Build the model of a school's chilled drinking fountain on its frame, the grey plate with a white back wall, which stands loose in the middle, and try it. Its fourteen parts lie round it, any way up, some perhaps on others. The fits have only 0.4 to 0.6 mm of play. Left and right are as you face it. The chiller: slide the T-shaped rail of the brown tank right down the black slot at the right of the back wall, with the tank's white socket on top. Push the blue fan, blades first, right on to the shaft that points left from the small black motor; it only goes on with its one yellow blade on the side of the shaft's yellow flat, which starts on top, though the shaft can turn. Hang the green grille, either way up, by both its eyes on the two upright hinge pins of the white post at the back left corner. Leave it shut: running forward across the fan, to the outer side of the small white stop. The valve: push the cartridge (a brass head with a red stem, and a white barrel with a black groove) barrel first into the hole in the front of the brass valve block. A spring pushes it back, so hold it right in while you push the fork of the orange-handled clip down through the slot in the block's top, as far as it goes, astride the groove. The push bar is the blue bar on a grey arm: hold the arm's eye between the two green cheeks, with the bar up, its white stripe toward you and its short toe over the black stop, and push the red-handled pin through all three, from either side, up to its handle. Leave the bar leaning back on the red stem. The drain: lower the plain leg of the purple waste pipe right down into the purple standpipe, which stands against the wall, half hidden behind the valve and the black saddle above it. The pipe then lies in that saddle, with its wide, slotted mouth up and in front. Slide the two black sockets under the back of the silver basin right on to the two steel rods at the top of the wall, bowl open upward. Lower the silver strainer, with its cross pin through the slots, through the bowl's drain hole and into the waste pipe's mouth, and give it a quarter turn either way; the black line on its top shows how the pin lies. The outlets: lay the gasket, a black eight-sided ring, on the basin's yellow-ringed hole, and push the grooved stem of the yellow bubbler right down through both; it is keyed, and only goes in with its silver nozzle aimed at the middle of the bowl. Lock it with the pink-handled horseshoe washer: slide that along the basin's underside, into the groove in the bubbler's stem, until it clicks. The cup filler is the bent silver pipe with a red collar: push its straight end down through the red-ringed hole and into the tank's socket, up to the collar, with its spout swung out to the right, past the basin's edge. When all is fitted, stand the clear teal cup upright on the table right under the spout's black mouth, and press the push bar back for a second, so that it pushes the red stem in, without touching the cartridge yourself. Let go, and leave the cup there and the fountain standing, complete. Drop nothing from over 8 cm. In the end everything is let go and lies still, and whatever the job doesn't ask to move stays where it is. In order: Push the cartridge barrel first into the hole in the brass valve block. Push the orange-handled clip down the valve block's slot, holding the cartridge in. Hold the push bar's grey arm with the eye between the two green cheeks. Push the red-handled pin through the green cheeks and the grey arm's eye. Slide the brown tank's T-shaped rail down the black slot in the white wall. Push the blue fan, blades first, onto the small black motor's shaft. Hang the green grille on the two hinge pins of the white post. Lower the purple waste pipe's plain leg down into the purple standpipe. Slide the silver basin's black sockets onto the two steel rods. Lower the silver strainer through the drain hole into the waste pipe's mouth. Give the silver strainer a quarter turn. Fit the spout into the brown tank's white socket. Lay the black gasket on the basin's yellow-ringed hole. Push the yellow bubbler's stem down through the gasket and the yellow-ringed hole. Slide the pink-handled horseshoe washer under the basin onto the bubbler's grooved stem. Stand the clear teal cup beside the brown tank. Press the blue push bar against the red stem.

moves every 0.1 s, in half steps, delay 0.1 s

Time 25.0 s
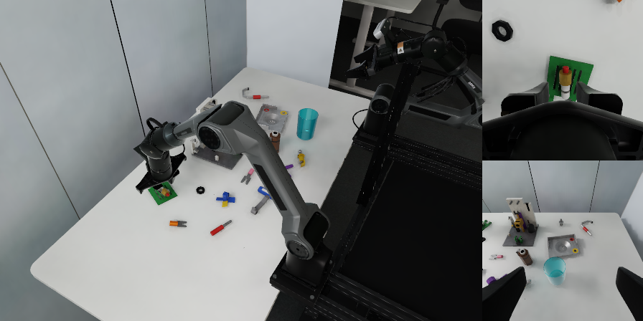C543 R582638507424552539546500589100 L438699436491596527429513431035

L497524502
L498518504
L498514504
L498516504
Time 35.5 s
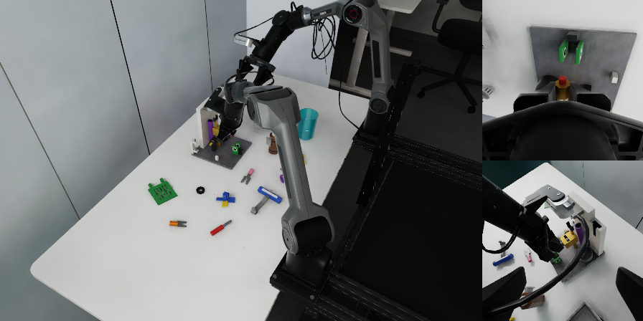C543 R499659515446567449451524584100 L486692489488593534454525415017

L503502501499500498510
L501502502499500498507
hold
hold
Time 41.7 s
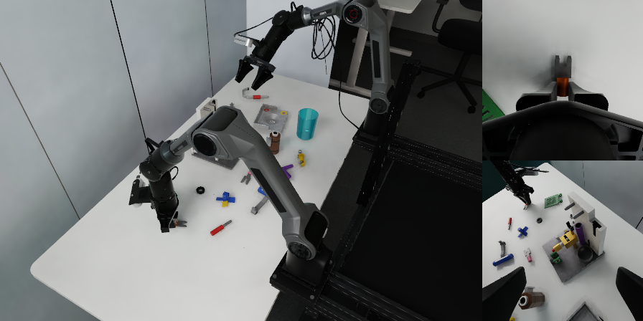C543 R499659515446567449451524584100 L446709409504600500507499400013

L507504496499500498488
L507504496499500498488
L507504496
L507504496
L505502497
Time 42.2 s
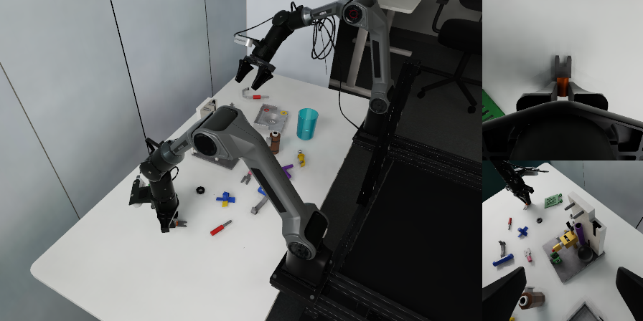C543 R499659515446567449451524584100 L446709409503600500507500400013

L505502497
L505502497
L503502498
L503502498
L503502498
L503502498
L503502498
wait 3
L500482500
L499460498
L503446510500514500490
L499434526503526505490
L495440540505540509490
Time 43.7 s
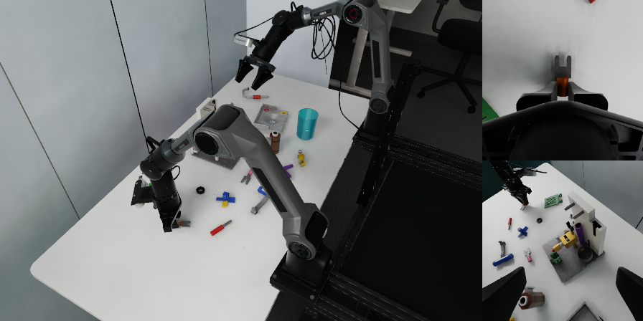C543 R499659515446567449451524584100 L449707408507600498505497400013

L498448548505546509490
L498458548505550509490
L496460549504550511490
L494462550504552511490
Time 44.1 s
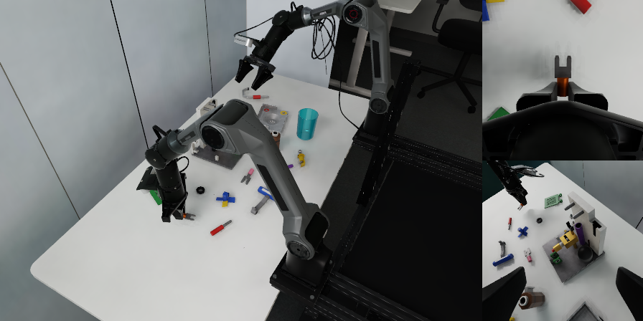C543 R499659515446567449451524584100 L453703412508600497481499402013

L494462550506552510490
L496464549506552510490
L496464549506552510490
L497466550507552512490
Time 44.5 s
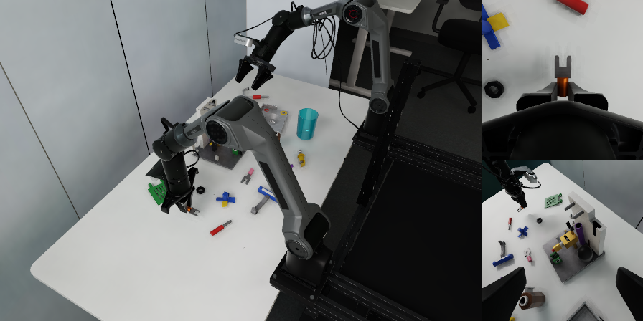C543 R499659515446567449451524584100 L457702418508600496456500410013

L498466548507552512490
L498466548506552510490
L500468548506552510490
L500468548506552510490
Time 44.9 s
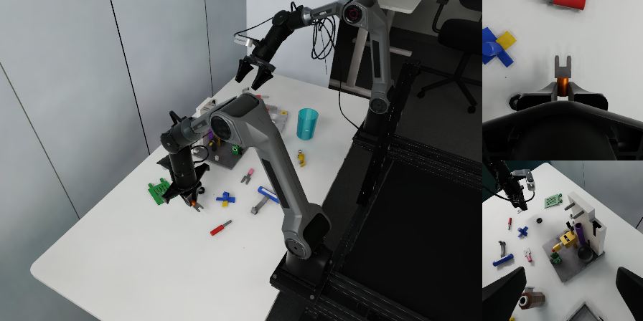C543 R499659515446567449451524584100 L460701422507600496436501423013

L501468550506552510490
L501468550506552510490
L501468550506552510490
L503470549506552510490
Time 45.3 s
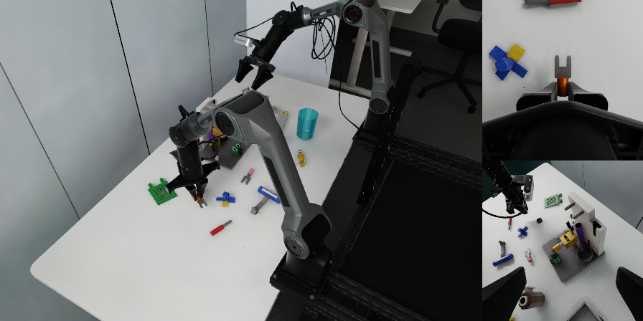C543 R499659515446567449451524584100 L464701427506600495415502447013

L503470549508552509490
L504472551508552509490
L504472551508552509490
L505472553508552509490
